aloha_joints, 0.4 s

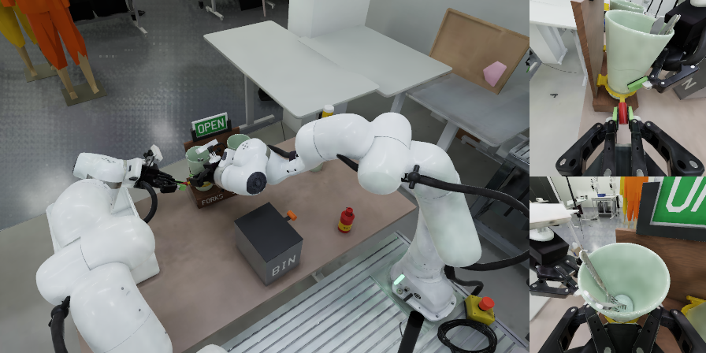R joints 52 32 -19 -95 -98 165 121, 662 75 129, 85 19 -49, 22 -97 0, 78. L joints 11 43 -21 -79 -42 104 100, 663 157 95, -23 -81 -55, -96 9 26, 18. Camera -182 337 982, 59 -38 -72, -54 -84 1
[0.197, 0.753, -0.372, -1.380, -0.740, 1.813, 1.753, 0.22, 0.910, 0.558, -0.330, -1.657, -1.712, 2.872, 2.104, 0.93]

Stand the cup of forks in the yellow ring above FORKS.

[0.197, 0.753, -0.372, -1.380, -0.740, 1.813, 1.753, 0.00, 0.913, 0.565, -0.334, -1.652, -1.727, 2.872, 2.122, 0.45]
